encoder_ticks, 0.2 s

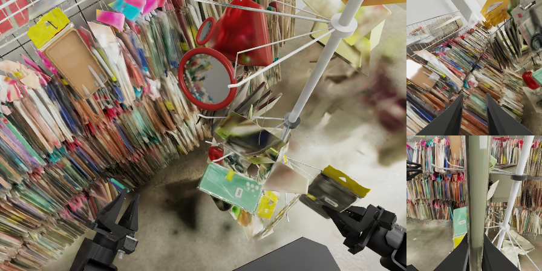R joints 37 20 8 -106 -7 13 -17, 222 -162 713, 87 47 -13, 47 -88 0, 10. L joints 1 -37 -23 79 -11 -7 40, 409 232 730, 71 -70 5, -51 -57 -65, 28. Camera 186 153 1380, 41 -17 -90, -39 -92 0
2470,2278,2137,837,1972,2195,1858,10,2061,1628,1783,2947,1917,1969,2506,28

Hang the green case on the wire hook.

2470,2278,2137,837,1972,2195,1858,0,2017,1648,1767,2958,1846,2048,2515,28
